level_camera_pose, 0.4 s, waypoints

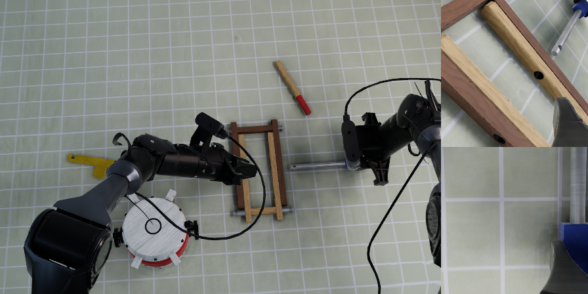R 276 1056 391, -27 96 -3, -7 1 100, 19. L 52 1010 362, 82 57 11, 51 -61 -61, 22. Camera 1074, 0 93 37, 100 0 0
R569764348473596497493501600019 L513752340582557511551439439022

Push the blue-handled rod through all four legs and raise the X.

R569764348473596497493501600000 L513754339582556510550438440022
